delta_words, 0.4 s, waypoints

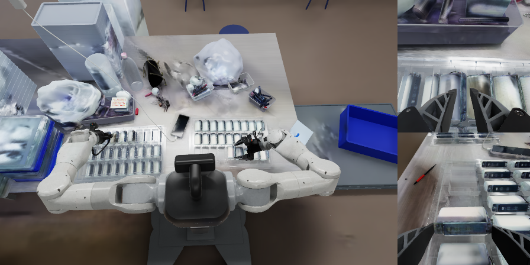R 202 1169 477, -76 65 1, 1 0 100, 72. L -553 1128 562, 5 84 54, 99 -9 5, 18. Camera 1232, -1 89 46, 100 2 0

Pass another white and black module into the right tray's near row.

R left 1 down 26 tipaway 0 close 40 L right 2 down 21 near 2 tipaway 0 open 1
